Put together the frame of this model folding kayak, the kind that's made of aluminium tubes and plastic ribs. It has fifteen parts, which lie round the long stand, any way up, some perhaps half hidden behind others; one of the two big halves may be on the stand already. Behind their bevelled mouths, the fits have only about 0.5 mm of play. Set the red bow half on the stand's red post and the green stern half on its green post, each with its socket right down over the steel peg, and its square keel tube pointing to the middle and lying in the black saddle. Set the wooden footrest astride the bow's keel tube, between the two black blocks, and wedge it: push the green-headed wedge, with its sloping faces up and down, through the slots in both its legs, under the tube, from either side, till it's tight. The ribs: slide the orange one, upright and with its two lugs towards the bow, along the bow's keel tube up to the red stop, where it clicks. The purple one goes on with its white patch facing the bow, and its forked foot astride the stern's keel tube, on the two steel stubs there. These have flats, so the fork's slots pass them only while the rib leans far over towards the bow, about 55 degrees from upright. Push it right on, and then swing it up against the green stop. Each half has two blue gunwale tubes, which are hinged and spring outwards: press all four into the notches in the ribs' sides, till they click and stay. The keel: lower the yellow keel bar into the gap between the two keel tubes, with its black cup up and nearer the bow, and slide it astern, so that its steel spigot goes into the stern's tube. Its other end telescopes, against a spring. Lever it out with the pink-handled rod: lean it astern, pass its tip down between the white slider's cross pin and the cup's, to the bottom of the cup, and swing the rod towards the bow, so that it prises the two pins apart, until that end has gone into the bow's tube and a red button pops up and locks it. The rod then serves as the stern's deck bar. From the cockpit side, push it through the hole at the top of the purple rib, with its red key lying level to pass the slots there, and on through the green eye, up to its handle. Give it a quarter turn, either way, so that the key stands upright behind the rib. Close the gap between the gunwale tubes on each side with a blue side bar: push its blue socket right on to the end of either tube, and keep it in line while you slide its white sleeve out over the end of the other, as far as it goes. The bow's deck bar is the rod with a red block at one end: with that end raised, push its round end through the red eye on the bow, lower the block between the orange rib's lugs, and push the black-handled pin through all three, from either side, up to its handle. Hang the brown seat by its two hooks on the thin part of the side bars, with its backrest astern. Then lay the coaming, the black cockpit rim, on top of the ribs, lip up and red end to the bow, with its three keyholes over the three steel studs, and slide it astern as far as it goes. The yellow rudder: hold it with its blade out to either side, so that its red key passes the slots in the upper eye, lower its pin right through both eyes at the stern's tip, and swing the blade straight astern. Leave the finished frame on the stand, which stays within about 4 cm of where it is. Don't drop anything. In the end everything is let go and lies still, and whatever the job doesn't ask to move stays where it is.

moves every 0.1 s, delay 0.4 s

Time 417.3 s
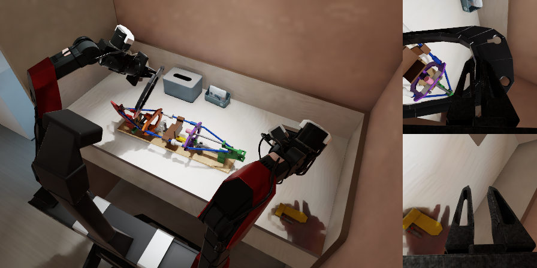C549 R570667378532570563578443524015 L460648449561564547554424536005

L511505484512510510496
L512506484512511510496
L512508485512511511496
L514511486512510511496
L517514487511510511496
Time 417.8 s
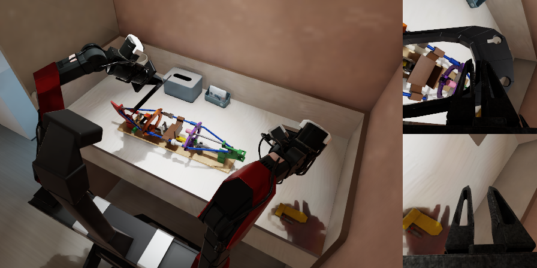C549 R570667378532570563578443524015 L465650442557565550572431508005

L518516487511511511496
L518518487511510512496
L517517486511510512496
L516517485511511512496
L515517485511510511496
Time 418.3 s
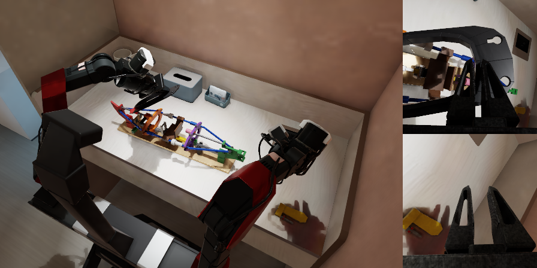C549 R570667378532570563578443524015 L472655436553565554583448480005

L515516485512510511496
L515517483512511512496
L515518483511511512496
L512518485509509510496
L509516488507506508496
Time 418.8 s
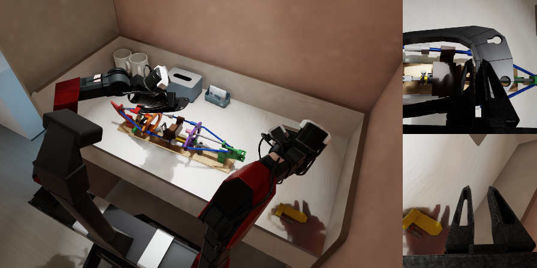C549 R570667378532570563578443524015 L479663429549565558586473457005

L506513491506505507496
L505511494504504504496
L503510496502502502496
L501509498502501501496
L501506498502501501496
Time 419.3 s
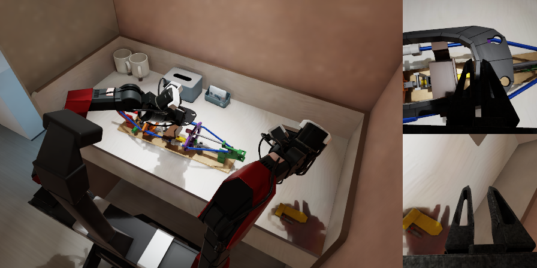C549 R570667378532570563578443524015 L484671423546565561582496442005

L500504498
L500503498
L500505499
L500504499
hold
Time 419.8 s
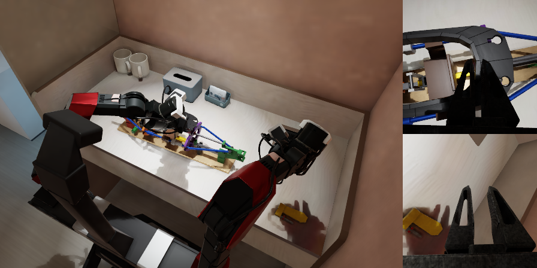C549 R570667378532570563578443524015 L485675422546564561580499441005

hold
L500497500
L500497500
hold
hold
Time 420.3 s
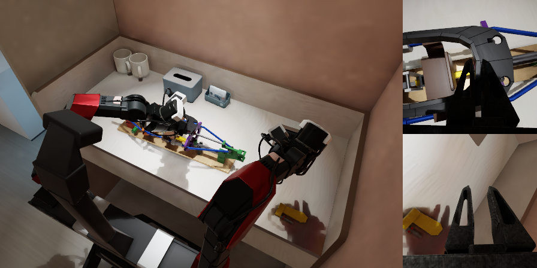C549 R570667378532570563578443524015 L485678422546565561580500440005

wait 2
L501503500501498500496
L501505501501496500496
L501508500500495500496
L501509501500495501496
L501506500500497501496
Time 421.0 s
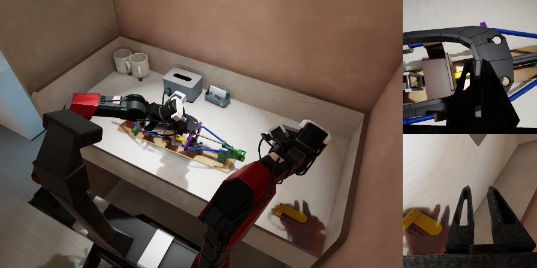C549 R570667378532570563578443524015 L485677422546564562581500441005

L502502500
L501501500
hold
hold
hold
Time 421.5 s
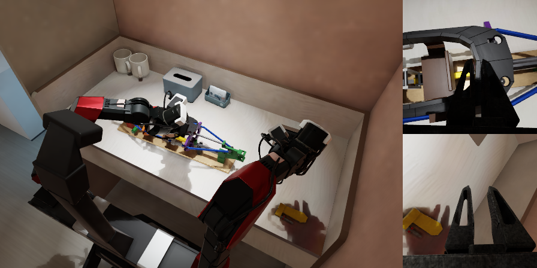C549 R570667378532570563578443524015 L485679422542563565584501446005

hold
hold
hold
hold
hold
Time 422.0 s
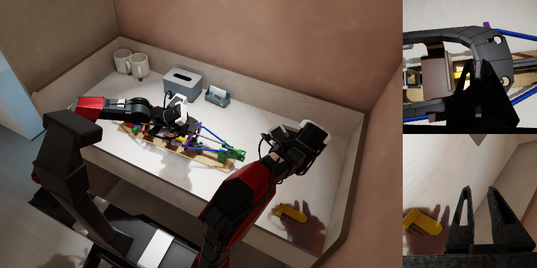C549 R570667378532570563578443524015 L485679422542563565584500446005

hold
L500501500
hold
L500502500
L500504500
L500505500
L500504500
L500503500
L500503499
L500504499
L500505499
L500505500
L500506500
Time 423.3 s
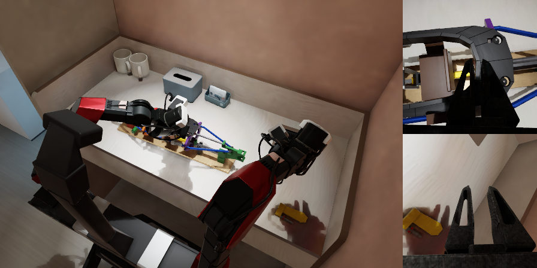C549 R570667378532570563578443524015 L485681422541563566584501446005

L500506500
L500506499
L500504499
L499503499
L500503500
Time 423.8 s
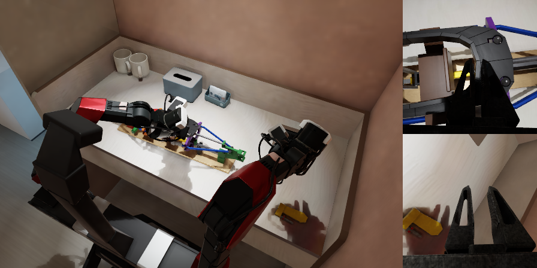C549 R570667378532570563578443524015 L485683422541563566585500447005

L500503500
L500503500
L500503500
L499503500
L499502500
L500502500
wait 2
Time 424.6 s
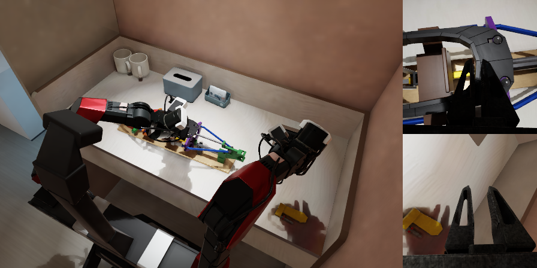C549 R570667378532570563578443524015 L486683422542562566584500446005

hold
L501500499
L501498499
L502498499
L504499498
L505499497
L506499496
L506499496
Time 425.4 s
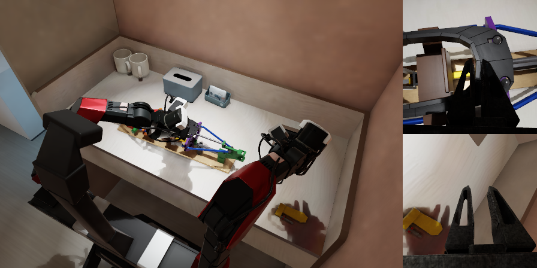C549 R570667378532570563578443524015 L486683422541563566584500447005

L507500495
L500500500500500500496
hold
hold
hold
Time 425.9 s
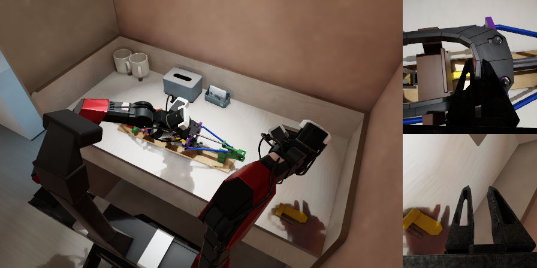C549 R570667378532570563578443524015 L486683422540564566585502448005

hold
L501499500500500500514
L501499500500500500512
L501499500500500500509
hold
hold
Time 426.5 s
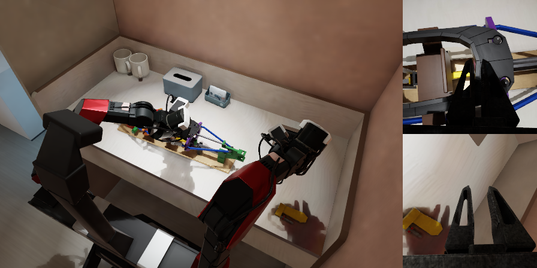C549 R570667378532570563578443524015 L486683422540564566585502448008

hold
L496492494
L492485488
L490478485498500497500
L489473486495500495500
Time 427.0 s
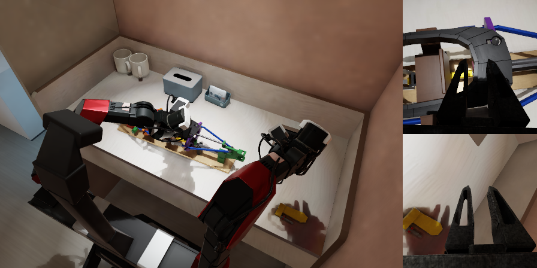C549 R570667378532570563578443524015 L487683422540564566585501447017

L487473494490499493500
L487476501487498492500
L488482508485496491500
L490486509484496491500
L493492509483497492500
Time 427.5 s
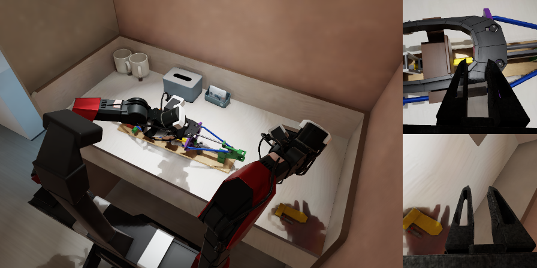C549 R570667378532570563578443524015 L483677417541567562585497447017

L495497510483497492500
L499505512483496493500
L501508511484496495500
L501506509489497497500
L502506507493498498500
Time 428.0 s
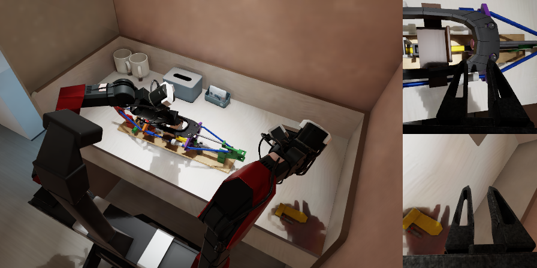C549 R570667378532570563578443524015 L479672418550577539584469456017

L503505506493498497500
L503506506493498498500
L502506507494498499500
L502505505496499499500
L502503505496499498500
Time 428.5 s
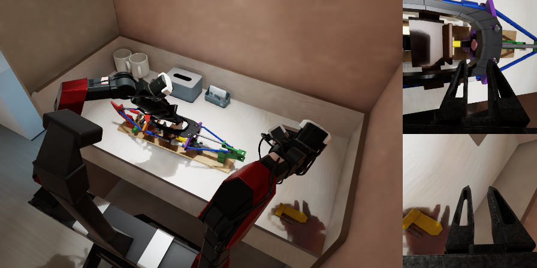C549 R570667378532570563578443524015 L480676421554581525583455466017

L502503505494498497500
L501502504496498498500
L500500503
L500498501
L500498501
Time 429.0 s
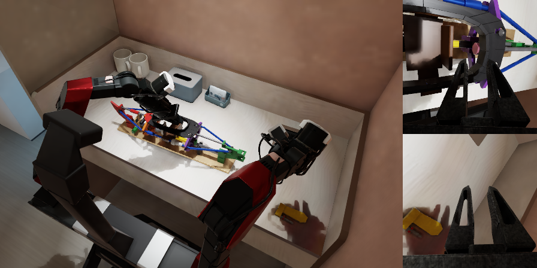C549 R570667378532570563578443524015 L481679422555582518582451471017

L500498501
L501498501
L500498501
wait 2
L503502501501500500484
L506505501501501500484
L506506500501501501495
L505507500
L505506500
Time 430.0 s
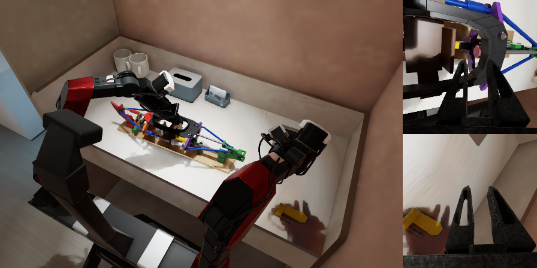C549 R570667378532570563578443524015 L481679423555582517582450474006

L505506499
L504506499
L504505499
L502503499
L501503499
